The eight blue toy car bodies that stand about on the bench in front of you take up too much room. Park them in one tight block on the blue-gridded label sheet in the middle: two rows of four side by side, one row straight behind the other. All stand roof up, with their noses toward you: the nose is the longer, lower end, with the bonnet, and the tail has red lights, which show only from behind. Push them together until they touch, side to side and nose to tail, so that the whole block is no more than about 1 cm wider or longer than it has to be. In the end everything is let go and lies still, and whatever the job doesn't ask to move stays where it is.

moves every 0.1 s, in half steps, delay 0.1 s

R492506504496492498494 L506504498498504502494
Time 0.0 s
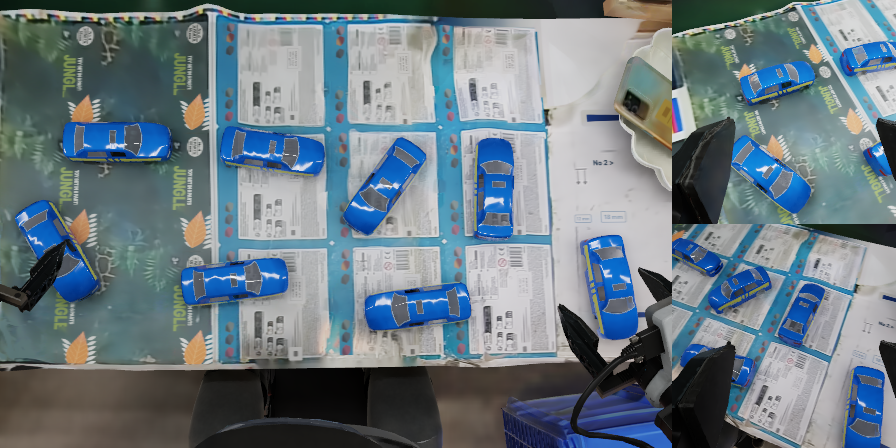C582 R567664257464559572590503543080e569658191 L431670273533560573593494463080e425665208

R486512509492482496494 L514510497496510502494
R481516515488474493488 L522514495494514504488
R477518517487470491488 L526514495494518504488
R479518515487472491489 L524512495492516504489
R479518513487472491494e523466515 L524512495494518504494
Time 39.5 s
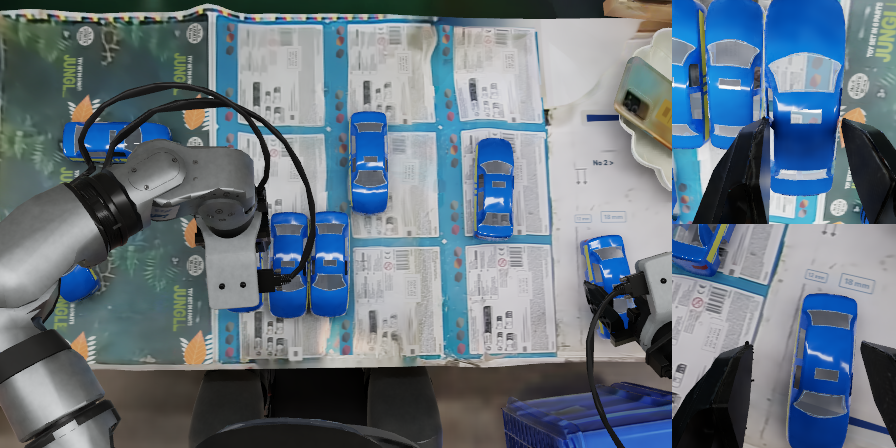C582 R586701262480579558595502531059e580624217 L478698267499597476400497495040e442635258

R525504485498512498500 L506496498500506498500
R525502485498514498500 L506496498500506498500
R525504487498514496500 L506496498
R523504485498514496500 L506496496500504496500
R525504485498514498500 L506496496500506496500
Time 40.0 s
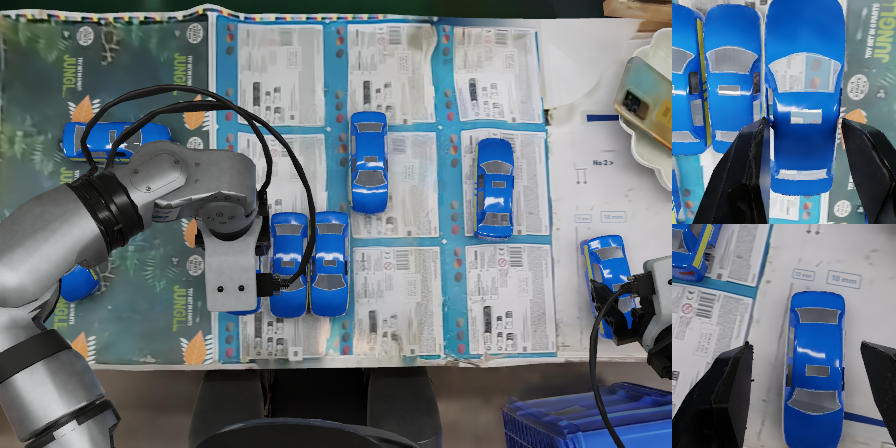C582 R588701262484578561597501524059e580624217 L478699266498597476400497498040e442635258

R521504483496512498500 L506496496500506498500
R519504485496508498500 L506496498
R515504485496504496500 L508496498
R515504485496504496500 L508496500
R515504485496504496500 L508496500
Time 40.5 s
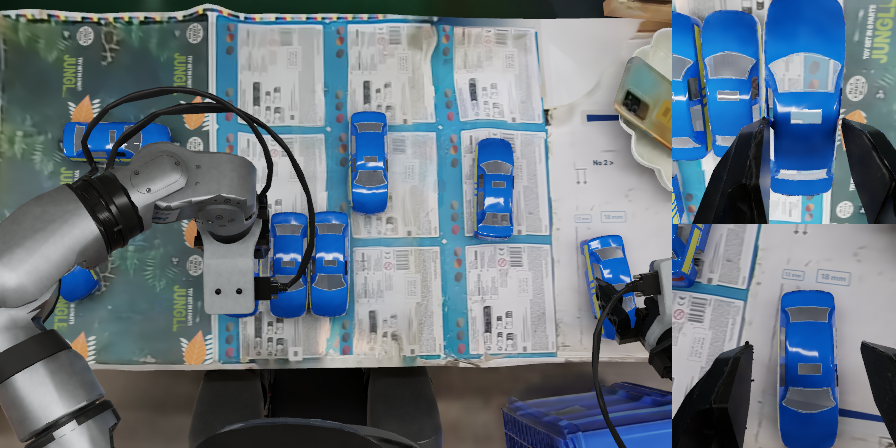C582 R589701262486577562598502519059e580624217 L477699265497597476400497500040e442635258

R513504483496504496500 L506496502
R513502487 L506496502
R510500493 L504498500
R506500498
hold
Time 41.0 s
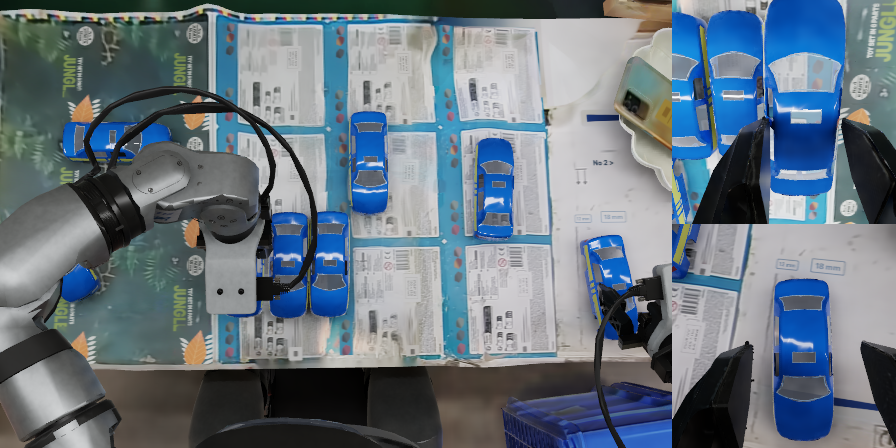C582 R590701260488579561598501518059e580624217 L478698266498597476400498501040e443635258

hold
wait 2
R500508502 L498512498
R500514506 L498524498
R498520508 L496534498
R498518508 L494530500
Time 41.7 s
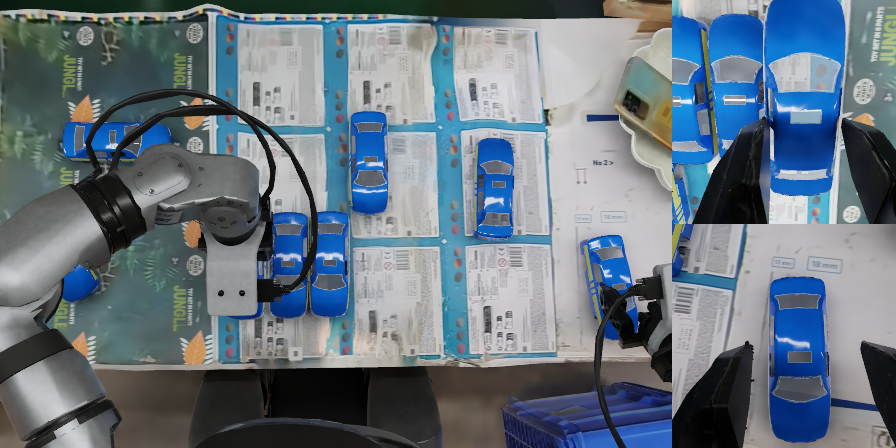C582 R591702260489579561598500518059e580625217 L479700265499597475400499501040e443636258

R498518504 L494530500
R498518504 L494532500
R498520502 L496536498
R498518502 L498534500
R498518500 L502530500
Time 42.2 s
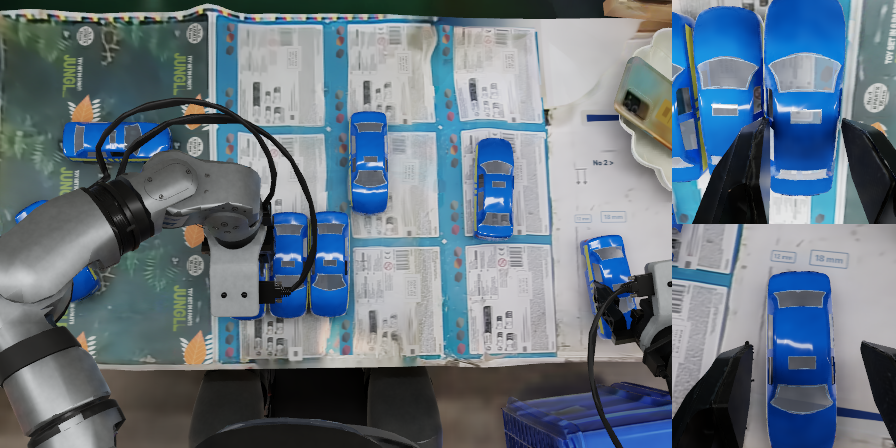C582 R591706261489579561598500518059e580628218 L479705265499597476400499501040e443639258

R498512500 L504522502
R498508500 L506514502
L504508500
R496502500 L498506498
R496502500500500502494 L496506498500500500514
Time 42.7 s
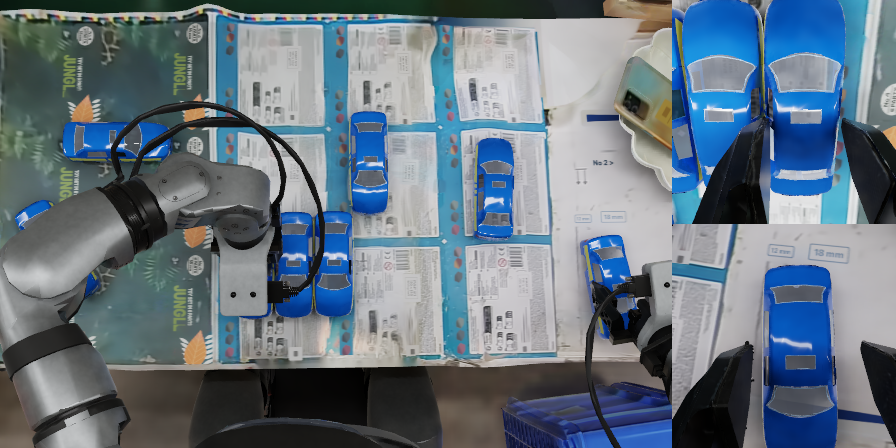C582 R591708261489579561598500517059e580630218 L480709265499597476400499501040e446642259

R496502500500500502494 L496506498
R496502500500500502488 L494506498
R498502500500500500488 L494504498500502502491
R498500500500498500488 L496504498500500502490
R498500500500498500488 L498504498500500502494
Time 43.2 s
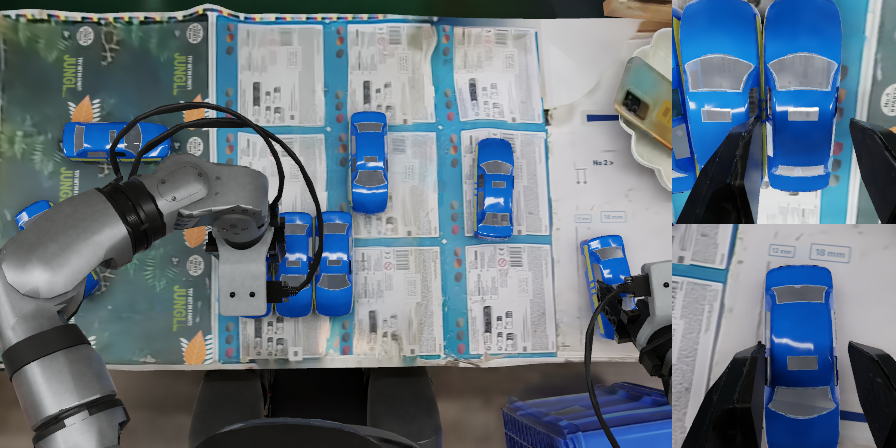C582 R591708261489579561599500517043e580630218 L480709265499597476400499501046e445642259

R498500500500498500488
R500500500500500500488
R500500500500500500494
R500500500500500500494
R500488500500500500494 L500480500
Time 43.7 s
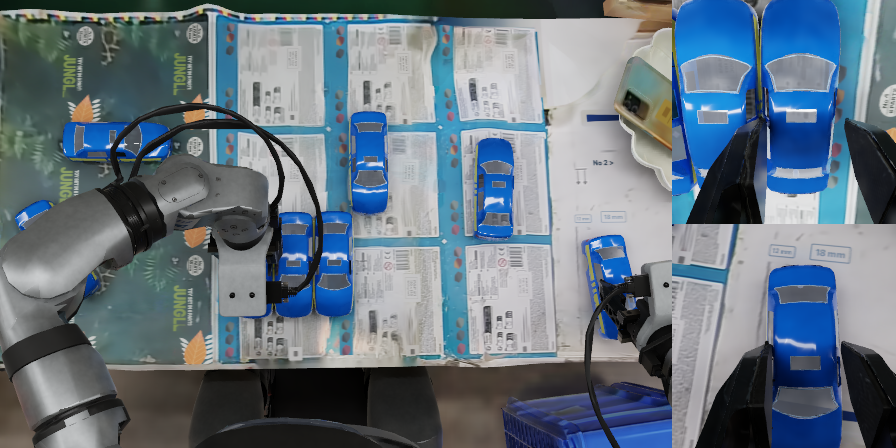C582 R591708261489579561598500517037e580630218 L480710265499597476400499500043e445642259

R500476500500500500504 L500460500
R490472505 L496458500
R481474511 L496468500502496498500
R471480516 L492478500
R471480516 L492480500502496498500
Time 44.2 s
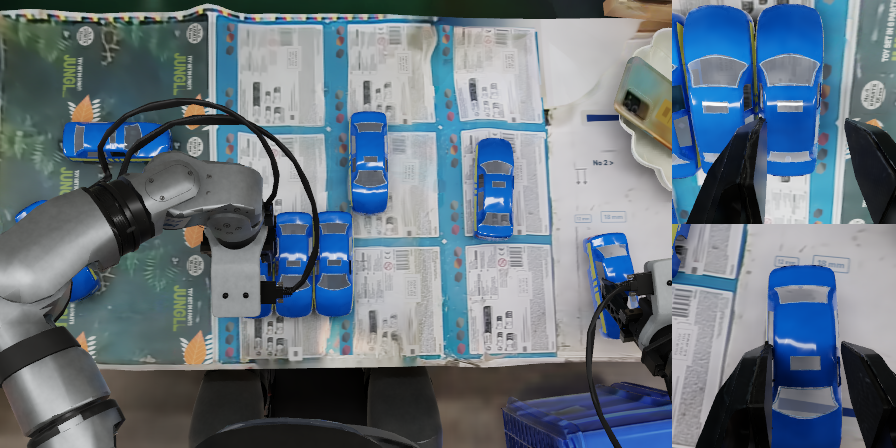C582 R590705261489579561599500517037e580627218 L478705265498597477400498500043e444639258

R471480514500502500500 L492480502502496498500e481496489
R475480513 L492482502504496498500
R473480514 L490486505504494498516
R471480516 L484492505504494498516
R471478518 L482496505506494500510
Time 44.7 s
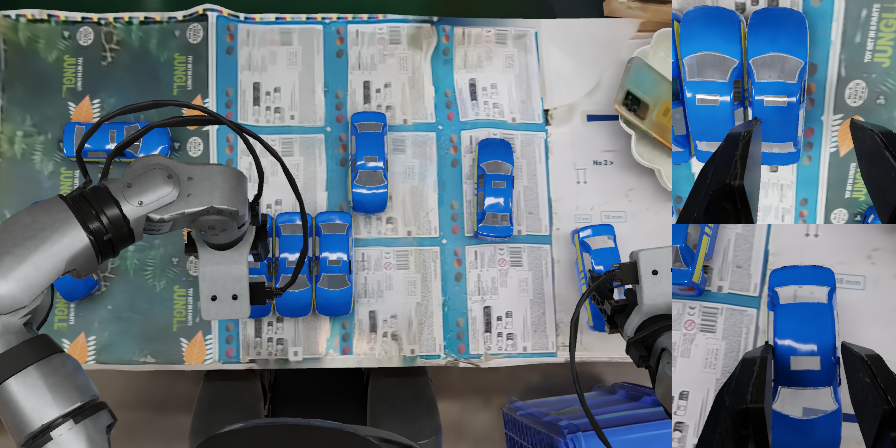C582 R584701264490579560599500515037e579622217 L475701265499598479400498497053e439637256

R469478518 L482498503506494500500
R469478516 L482500503506494498500
R469478516502500502500 L482500505504494498500
R469478518 L480498505504494500500
R471478518 L484498503504496500500
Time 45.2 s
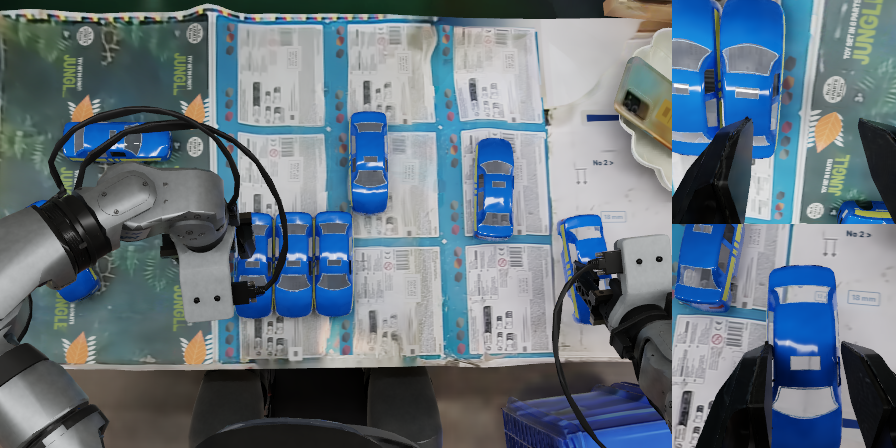C582 R579697266491579560599500515037e578619216 L471701265499598482400498492059e435636253

R469484518502500500500 L482498503504494500500
R467492518 L484500503506494498500
R463494520 L482500503506494498500
R459496522502500502500 L482500503506494500500
R459496522 L482498503504494500500
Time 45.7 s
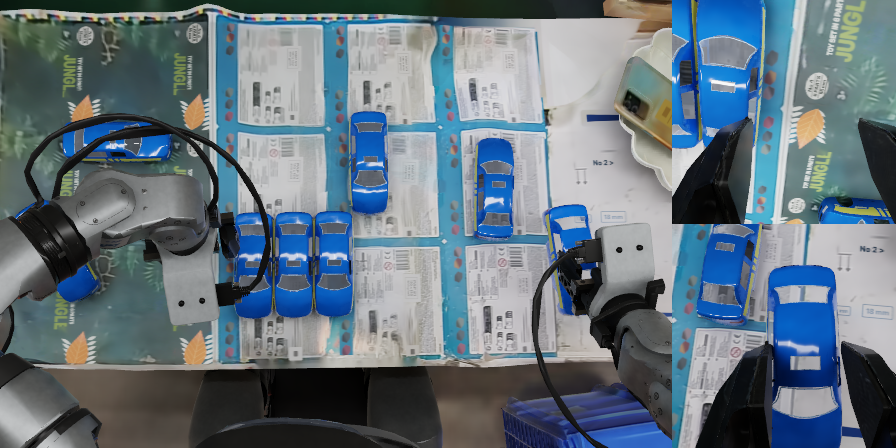C582 R574695268492579560599499515037e578618216 L467701266500599484401498489059e433636251

R459496520502502502500 L480498503504494500500
R461494520 L480500503504494500500
R463494520 L482500503504496500500
R461494520 L482500503504496500500
R461494520 L480500503504496500500
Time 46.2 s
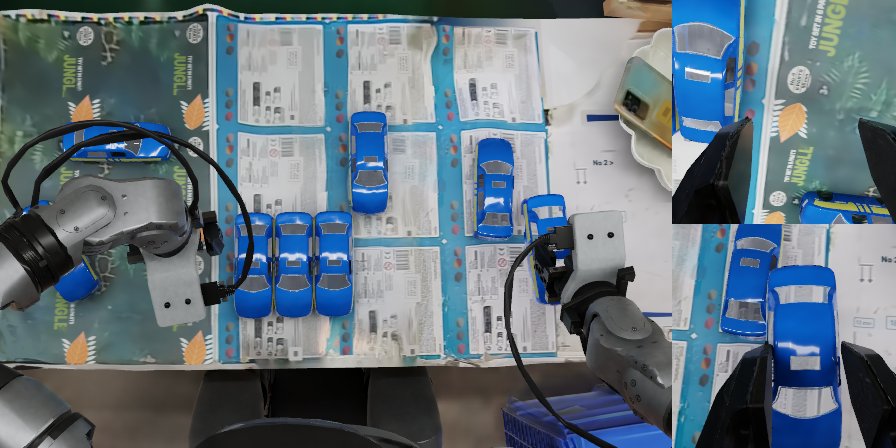C582 R567696272494579560599498513037e579621218 L462701266500599488401498484059e430635248

R457494522 L480500501504494500500
R459494522502500504500 L480500501504494500500
R457494522 L480500501506494500500
R459492520 L480500503506494500500
R457490520 L478500503506494500500
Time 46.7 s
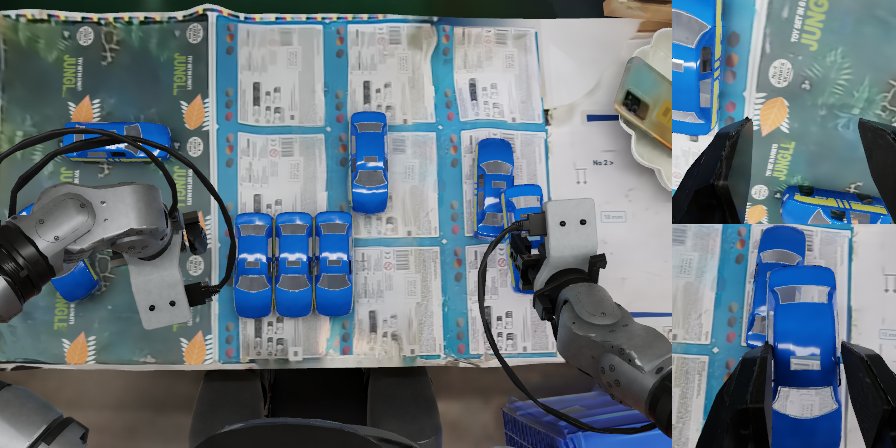C582 R561696275494580560599499511037e579624221 L458701266500600491402498480059e427634245

R461490520e502526508 L482500503504494500500
R459490520504500502500e502528508 L480500503504494500500
R456484529506500502500 L482500503
R452476537510498501500 L478500503504494502500
R455486527506498502500 L478500503504494502500
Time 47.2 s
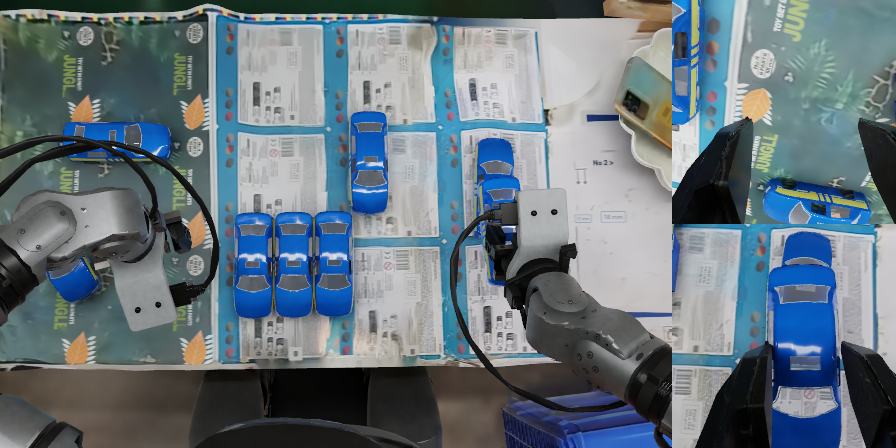C582 R554697277495580560600499510037e579629224 L454701267500600494403499476059e425633242

R459488522 L476500503504492502500
R457488522 L478502501504494500500
R459486522 L478502501504494500500
R461488522 L478502501504494502500
R463488522 L478500501504494502500
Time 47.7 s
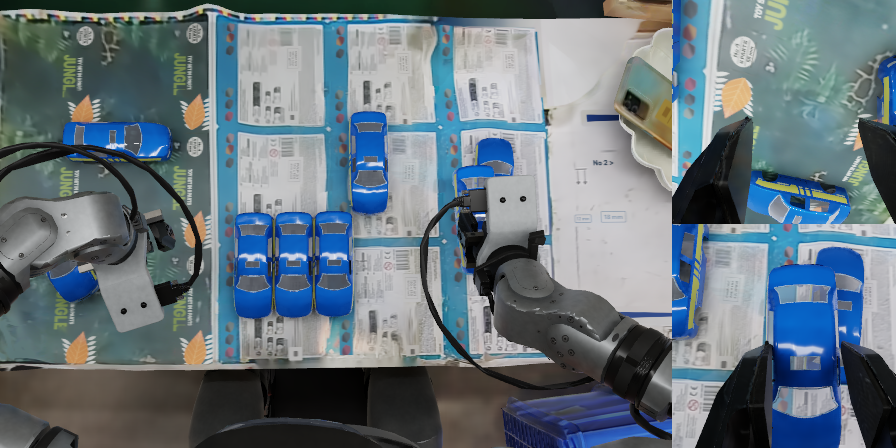C582 R547697281495580560600499510037e578635228 L449702267500600497404499472059e423632240

R461486524504500502500 L478500501504494502500
R459486524 L476502501504494502500
R459486524e487532519 L478502501504494502500
R461486524e487534517 L476502501504494502500
R459482526506500504500 L474502501504494502500
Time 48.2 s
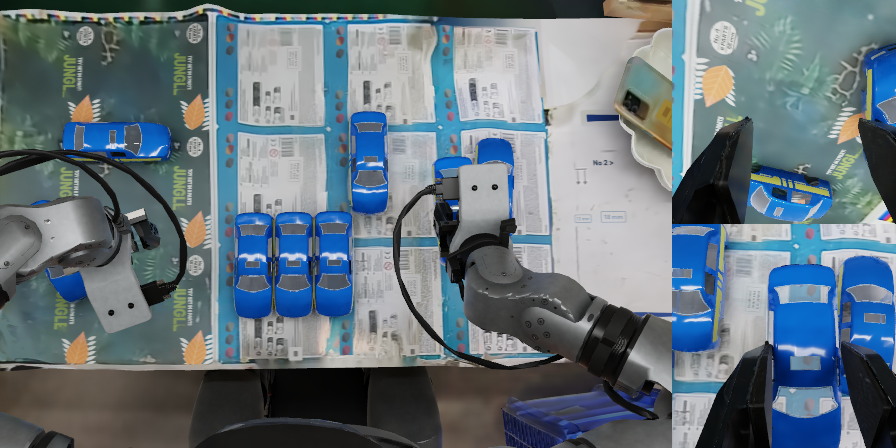C582 R541698283496580559600498509037e576639233 L446701268499600500405499468059e422631238

R462480528508500502500 L474502501502494502500
R461482524508500502500 L476502499502494502500
R463482524506500502500 L476502499502492502500
R463484524506500502500 L474502499504492502500
R459484524 L474502501504492502500
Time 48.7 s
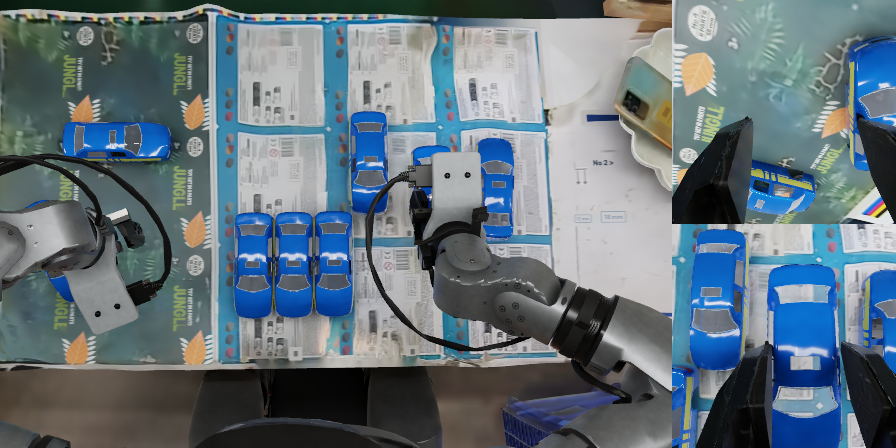C582 R534698287498580560600498507037e572646237 L441702268498600502406499465059e421631235

R459486522504498504500e477530517 L472502502504492502500
R459484522504498504500e475532515 L474502501502492502500
R459480526506498504500 L472502500502492502500
R462478528508500502500 L472502500502494504500
R463478526508500502500 L474502499502494504500
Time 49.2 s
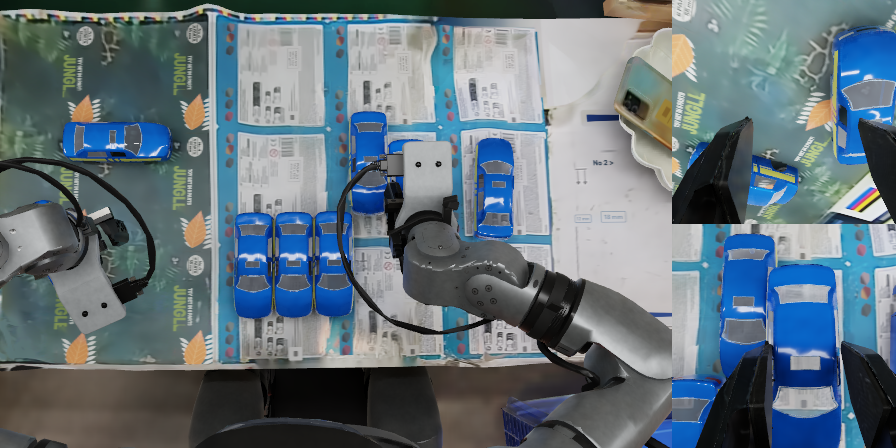C582 R528699289497581558600499506037e568651240 L437702269497600505408499461059e421630233

R461480526508500504500 L476502499502494502500
R461480524508498504500e469524514 L474502499504492502500
R457482524506498504500e467528514 L470502500504492504500
R458478528508498504500 L472502500504492504500
R462476530508500502500 L472502500502492504500
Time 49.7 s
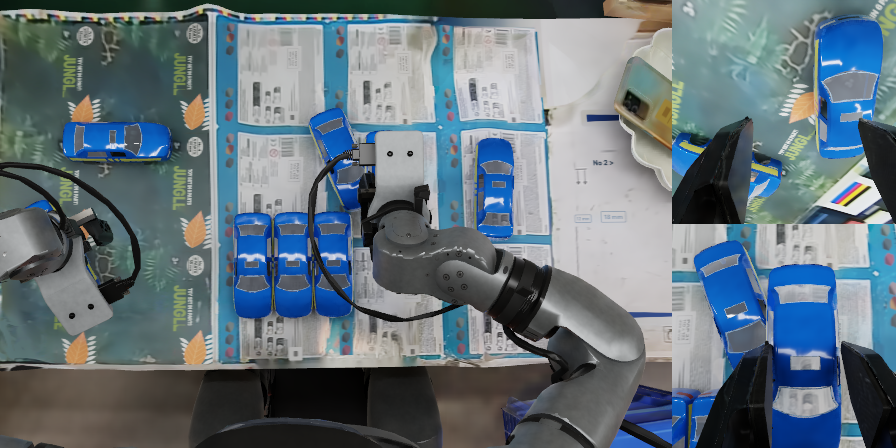C582 R521700292498581559600498505037e561656244 L433702269495600508410499457059e420630231

R462476528508500504500 L470502500502492502500
R461478524508498504500 L472502500502492502500
R465480522508498504500e468518508 L474502499502492502500
R469480520508498504500e470520504 L480502497502494504500
R471476522508498504500 L480502497502494504500
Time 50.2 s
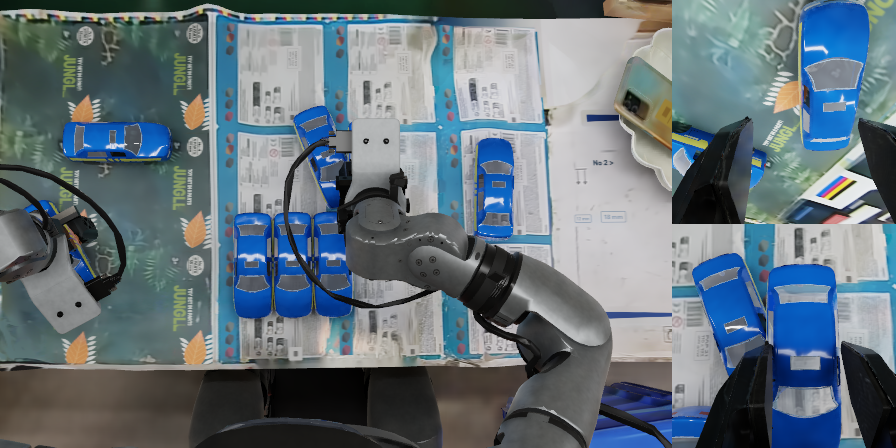C582 R515700295499581559600498504037e555659247 L429702269494599510412499453059e420629230

R477476523508500502500 L480502497
R471476520506498504500 L482502499
R471476520508498506500 L482502499500496502500
R473476518508498506500e476510503 L482502497502494502500
R473478516508498506500e476512501 L484502497
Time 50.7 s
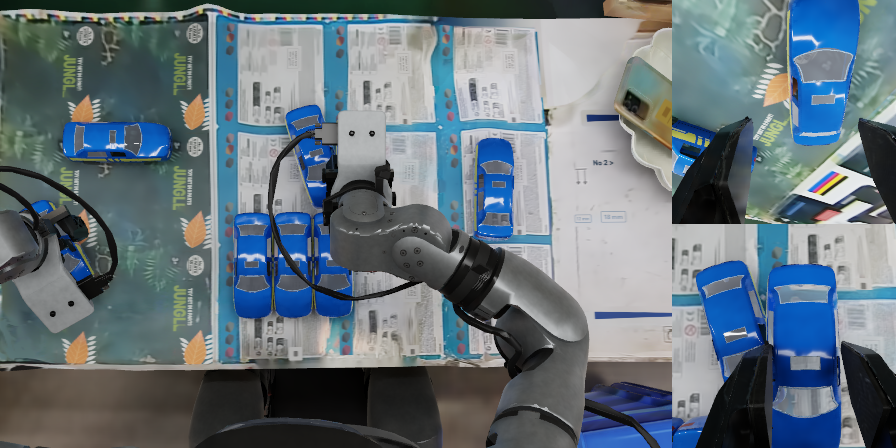C582 R512700297501581559600497503037e551661247 L426702270493599511412499452059e419629229

R475476515506498504500 L484502497
R481476517508498504500 L486502497
R477476515506498504500 L486502497500496502500
R475474515508498506500 L486502497
R475476515508498506500e478506503 L484502497500494502500
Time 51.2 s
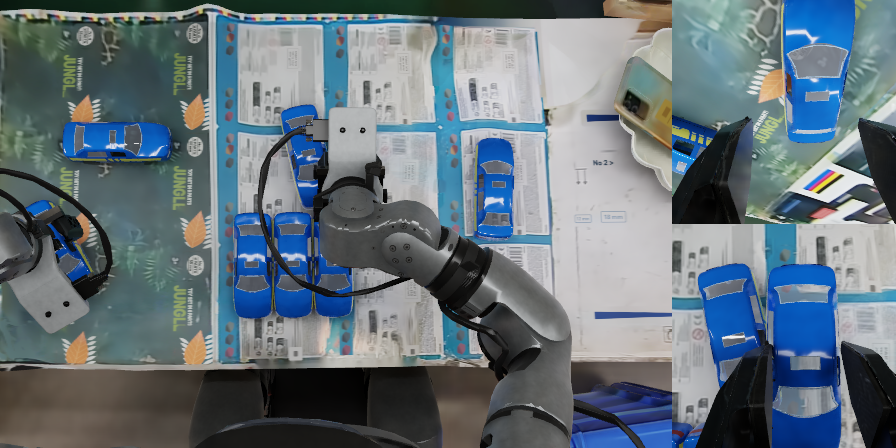C582 R510700298501581559600497503037e548663247 L425702270493599512413499451059e419629229

R475476515508498506500e478508501 L484502497
R477476515508498504500 L484502495
R479476515506498504500 L484502495500496504500
R479476515506498504500 L484502495
R475476515506496506500 L486502497
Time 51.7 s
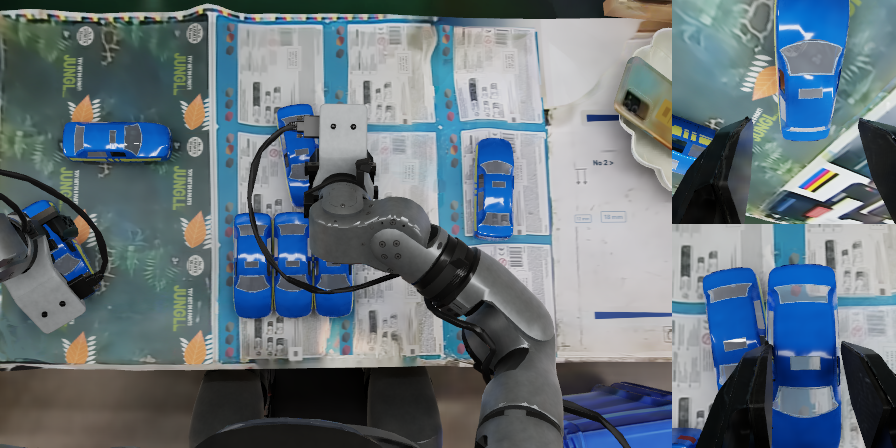C582 R508700299501581559600497502037e545664247 L423702270492599513414499449059e419629229

R475476513508496506500 L486502497500496502500
R477476511508496506500 L486502497
R479474511508496506500 L488502497
R481476511506496506500 L490502497
R480476509506496506500e488502501 L492502494
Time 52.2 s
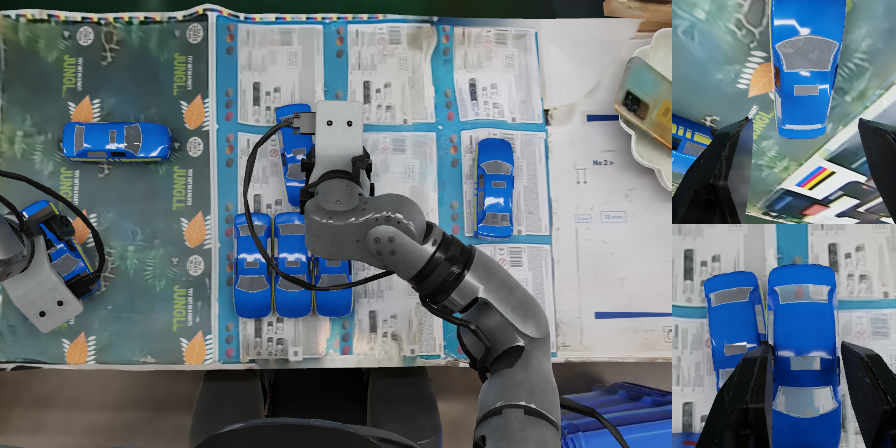C582 R507700299502581559600497501037e544664248 L422702270491599513414499449059e419629229

R480476509506496506500e488502501 L492502494
R486480507506498504500 L492500498
R496488504 L496500500
R496492502
R496496502
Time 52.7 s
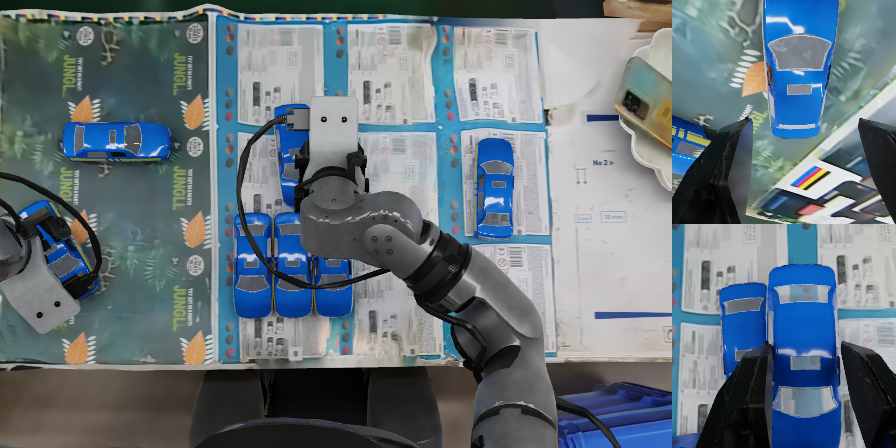C582 R505698300499579561600499503037e542664248 L421702270490599513415498448059e419629228

hold
hold
hold
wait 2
R512502499 L500504500
R524502499 L500510502
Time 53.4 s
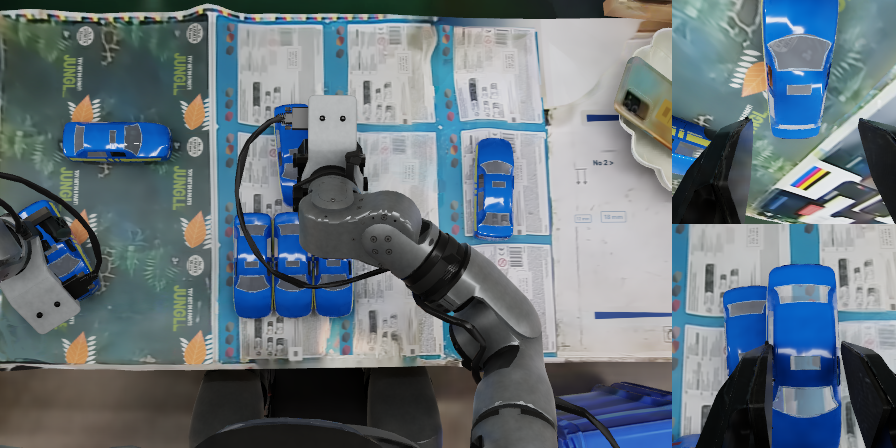C582 R505697301499579562600499503037e543664248 L421702269490599512415498448059e419629228

R532504498 L500514502
R532504496 L498514504
R522502495498498502500 L498510504
R522502495 L498510504
R524504495 L498510504
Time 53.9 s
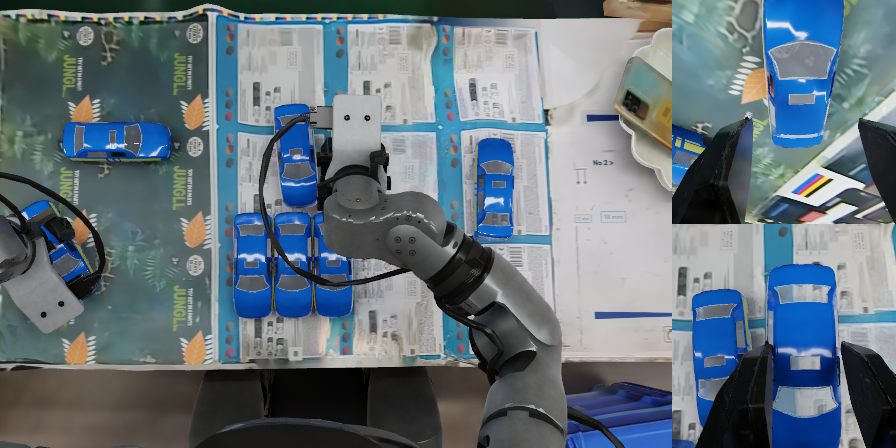C582 R511697301500578562600498503037e547664247 L422705270491599512415498448059e419630230

R532506496496498500500e517508485 L498512504
R532504494e517508483 L498512504
R522502497 L498510502
R514510499 L496512502
R504524500 L496516502
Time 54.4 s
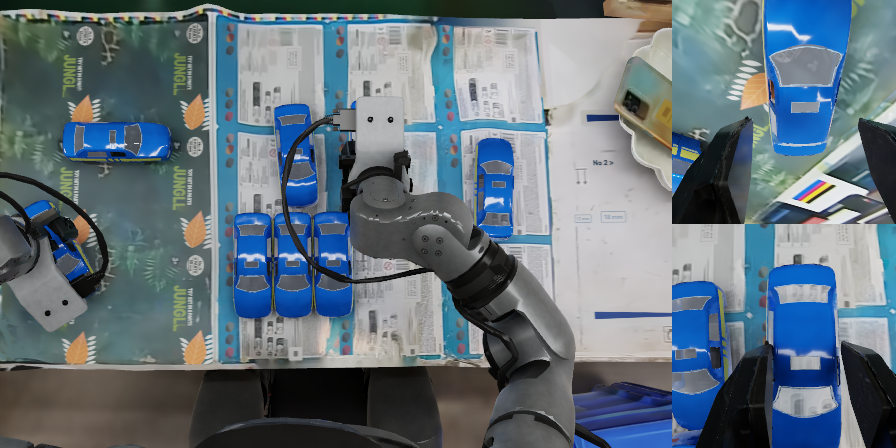C582 R517698300499580561600499504037e550665244 L422707270491599512415498448059e420631231

R504526498 L498514502
R504530498 L498510502
R502534498 L498508502
R502532498 L498508500
R502528496 L498506500
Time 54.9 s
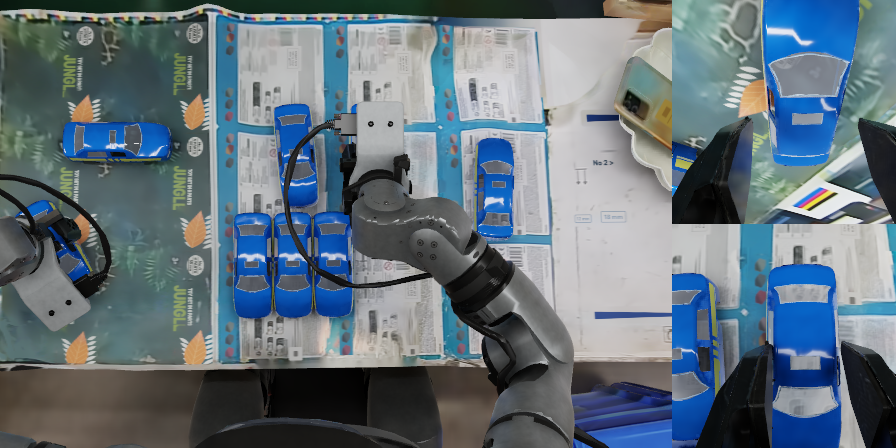C582 R517703301498579561600499504037e550666243 L422710270491599512415498448059e420632232

R502524496 L496504502
R502520496
R502514496
R502508496
R502506496
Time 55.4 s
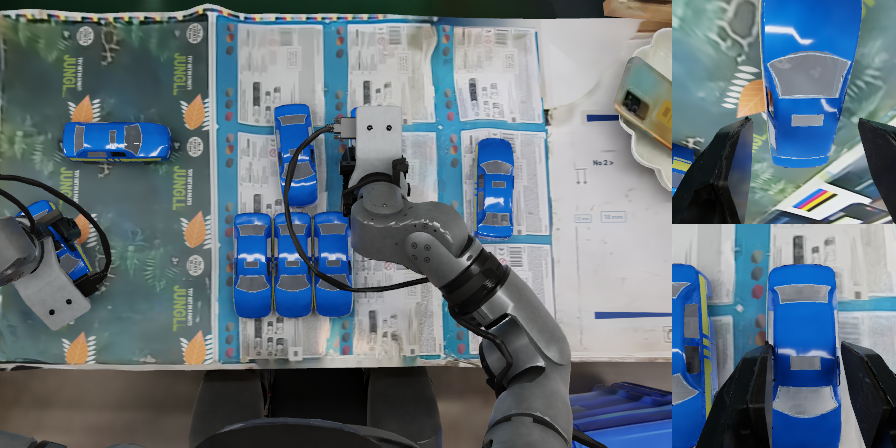C582 R517707301499579561600498504037e550667242 L421710270490599513415498448059e420632232

R502506496498502500514 L500502500500500500494
R502506496498500500506 L500500500500500500494
R502506496 L500500500500498500488
R502504496 L500500500500498500488
L500500500500498500488
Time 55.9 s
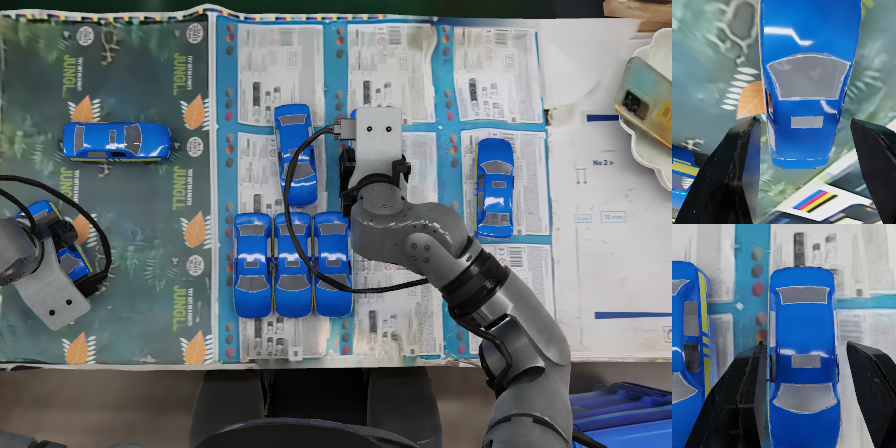C582 R517707300499580561600499504043e550667242 L421711270490599513415498448048e420633232

L500500500500500500488
L500500500500500500488
L502500500500500500488
L500500500500500500494
L502500500500500500494
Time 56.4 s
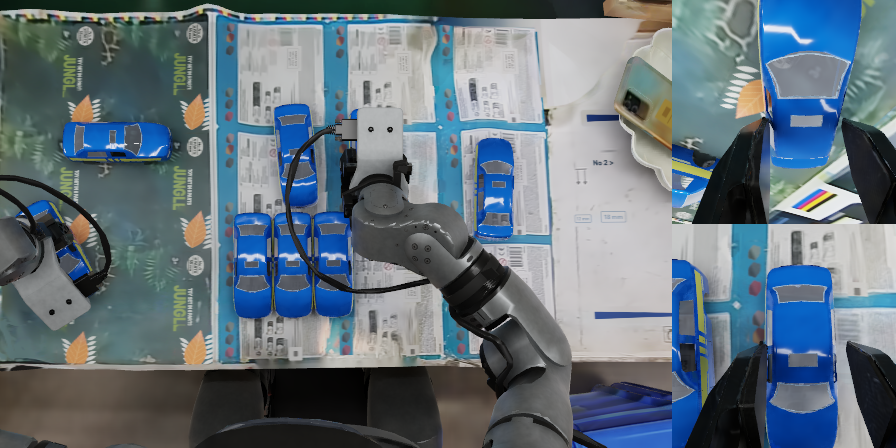C582 R517707300499580561600498504043e550667242 L421711270490599513415498448040e420632232

R498480500 L502488500500500500494
R498460500 L502476500500500500504
R502458500 L510472505500502498500
R506466500500502502500 L519472511502504498500
R510476499 L527476515502506498500
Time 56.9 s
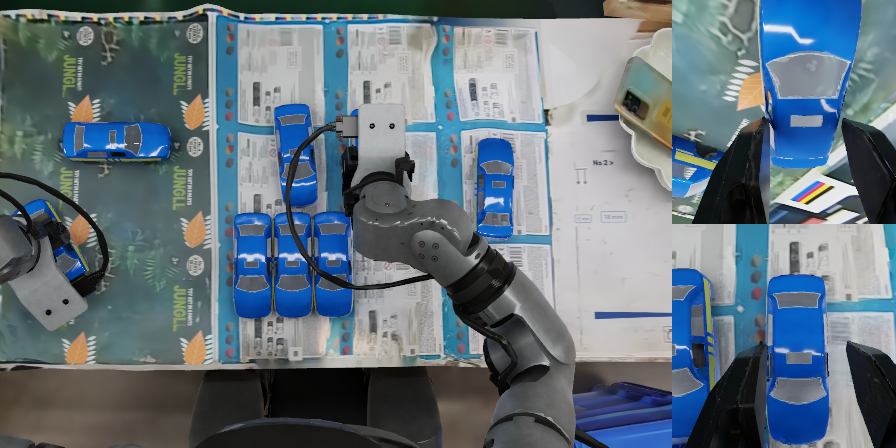C582 R518703300499580560600498504043e551666243 L421708270490599512415498448040e420631231

R512480499498502502500 L529476514502508498500
R512480499 L529476516502508500500
R508482500e500504496 L523482513500506500500
R510488499498500502517e500506494 L525482515500506498500
R514494497498500502517 L525480515502506498500
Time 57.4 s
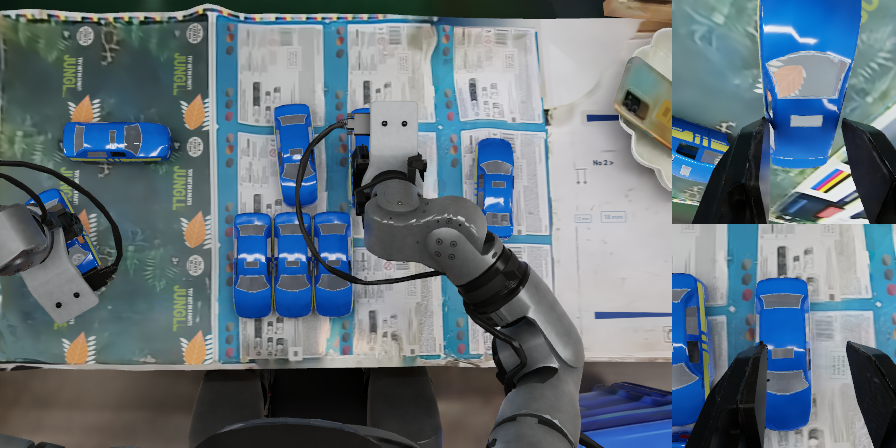C582 R520699299499581559600498503046e553665242 L426704272490599513412497452040e420630232

R522498497496502500510 L529476518502508498500
R522498497 L529476516502508498500
R518498495 L531476516502508498500
R520500493496500502500 L531476516502508498500
R518498495 L531474518502508498500
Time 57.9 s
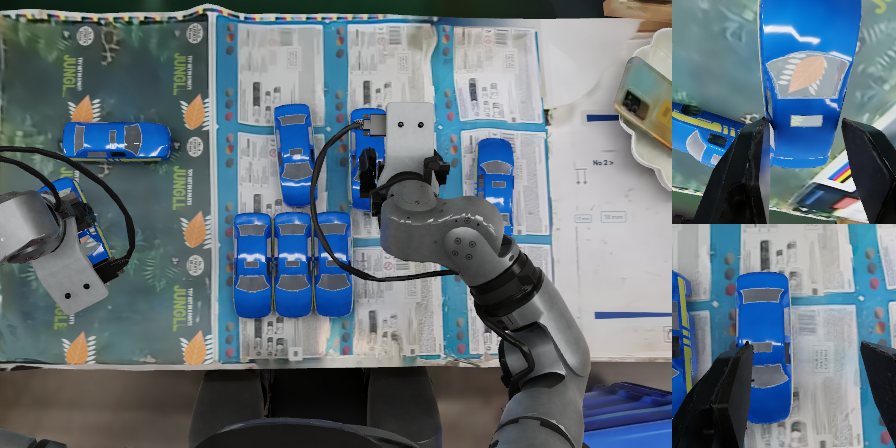C582 R525699298501582557600498502059e554666241 L431700275491599513410498456040e421630234

R512498497e498508492 L523480515502506498500
R512498495498502502500e496510492 L525488515502506498500
R516498497498502502500 L529494516502508498500
R524496499 L535494522502510498500
R522500497496502500500 L535492524504508500500
